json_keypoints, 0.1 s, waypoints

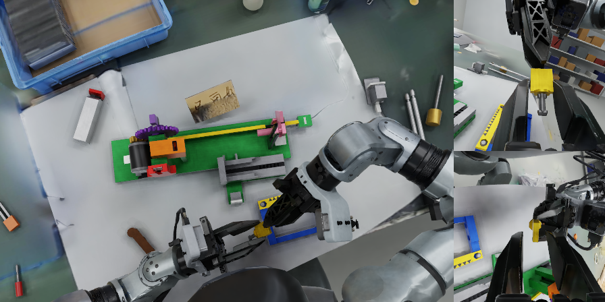R 139 -66 173, -38 70 -61, 22 71 67, 21. L 130 -38 154, 7 -98 20, -95 0 32, 22. Camera 155 4 824, 17 -5 -98, -30 -95 0
{"right": {"points": [184.9, -150.1, 245.7, 134.7, -81.1, 158.9, 143.7, -51.9, 186.8]}, "left": {"points": [121.6, 79.6, 129.8, 110.4, -37.6, 160.9, 149.9, -37.5, 147.8]}}

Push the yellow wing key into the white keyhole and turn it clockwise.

{"right": {"points": [183.3, -146.4, 243.0, 132.7, -77.2, 156.4, 142.0, -47.6, 184.8]}, "left": {"points": [121.5, 80.2, 129.5, 120.7, -36.9, 157.4, 139.6, -36.9, 150.9]}}
